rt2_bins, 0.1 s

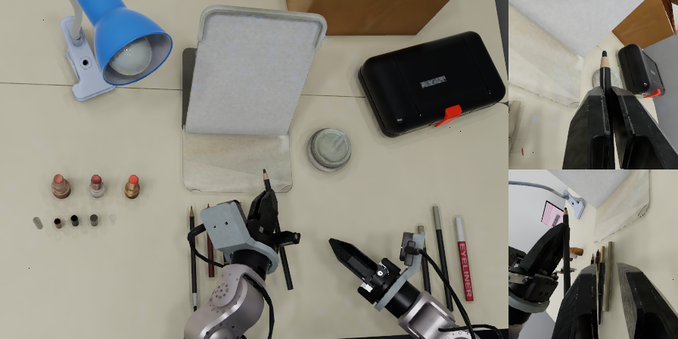R 282 -109 78, 69 68 -25, 14 -46 -88, 16. L 344 -2 96, 89 -32 -32, 5 -63 78, 7. Camera 142 206 874, 29 -23 -93, -2 -97 23

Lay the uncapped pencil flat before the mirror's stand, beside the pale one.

0 122 110 125 100 127 123 179 125 128 121 148 135 125 255
